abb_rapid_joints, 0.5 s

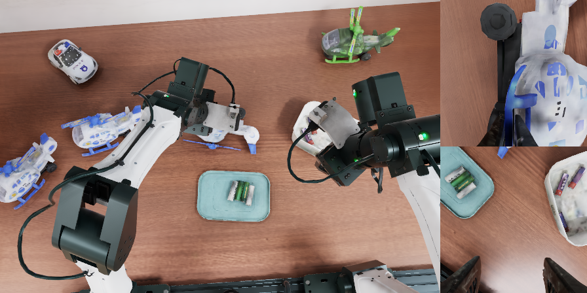R joints 7 75 79 -81 -10 -28, 242 -184 245, 21 19 -96, 60 -80 -3, 45. L joints -24 112 80 -31 10 81, 418 34 97, 35 -34 -87, -88 22 -43, 6. Camera 54 33 900, 32 -2 -95, -6 -100 0
T_ROB_R: MoveAbsJ [7.1,74.6,79.3,-80.5,-10.0,-27.7], vmax, fine, tool0;
T_ROB_R: g_MoveTo 45.3;
T_ROB_L: MoveAbsJ [-23.6,111.6,79.9,-30.6,9.9,81.0], vmax, fine, tool0;
T_ROB_L: g_MoveTo 5.9;

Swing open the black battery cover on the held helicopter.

T_ROB_R: g_MoveTo 46.2;
T_ROB_L: MoveAbsJ [-22.3,101.5,67.9,-18.4,17.2,87.0], vmax, fine, tool0;
T_ROB_L: g_MoveTo 0.0;
